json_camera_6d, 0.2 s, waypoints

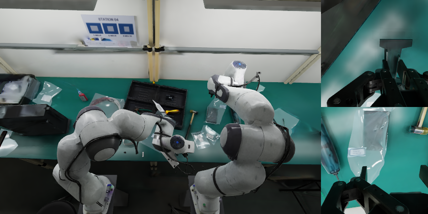R 386 -65 1163, -1 43 90, -98 -17 7, 83. L 131 283 1152, 15 33 93, -62 -70 35, 20. Camera 1189, 2 -50 -87
{"right": {"position": [0.386, -0.065, 1.163], "rotation": [-0.183, 0.889, -0.420, -0.983, -0.168, 0.072], "gripper": 0.083}, "left": {"position": [0.131, 0.283, 1.152], "rotation": [-0.772, 0.628, -0.099, -0.617, -0.703, 0.354], "gripper": 0.020}}

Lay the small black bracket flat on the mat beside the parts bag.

{"right": {"position": [0.386, -0.065, 1.162], "rotation": [-0.184, 0.889, -0.420, -0.983, -0.169, 0.073], "gripper": 0.083}, "left": {"position": [0.148, 0.296, 1.168], "rotation": [-0.747, 0.657, -0.099, -0.639, -0.671, 0.376], "gripper": 0.000}}
